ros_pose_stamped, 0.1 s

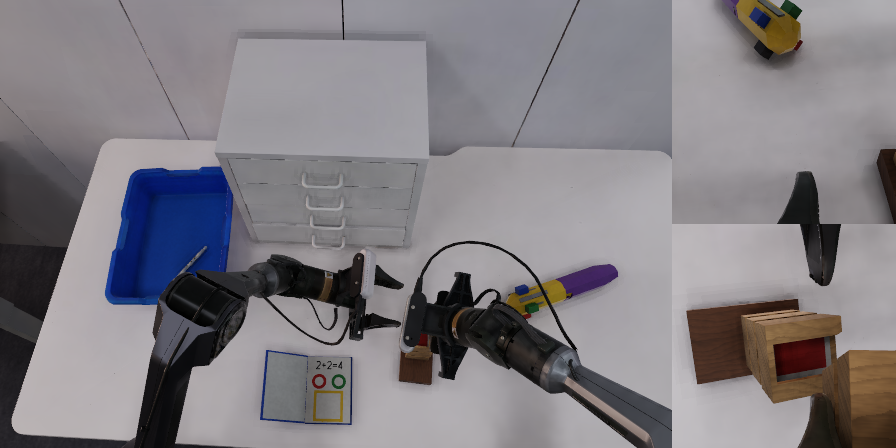R 251 -132 168, 32 18 -93, 94 -20 29, 46. L 308 -64 95, -9 -91 -40, -100 10 0, 69. Camera 1 7 1014, 46 4 -89, 2 -100 -4
right_pose: {position: {x: 0.2511, y: -0.1321, z: 0.1684}, orientation: {x: 0.751, y: 0.633, z: 0.184, w: 0.036}}
right_gripper: {position: 0.0458}
left_pose: {position: {x: 0.3080, y: -0.0642, z: 0.0947}, orientation: {x: 0.562, y: -0.620, z: 0.368, w: 0.406}}
left_gripper: {position: 0.0689}

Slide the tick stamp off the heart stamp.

right_pose: {position: {x: 0.3297, y: -0.1485, z: 0.1639}, orientation: {x: 0.772, y: 0.605, z: 0.194, w: -0.005}}
right_gripper: {position: 0.0004}
left_pose: {position: {x: 0.2815, y: -0.0586, z: 0.0827}, orientation: {x: 0.561, y: -0.621, z: 0.368, w: 0.405}}
left_gripper: {position: 0.0699}
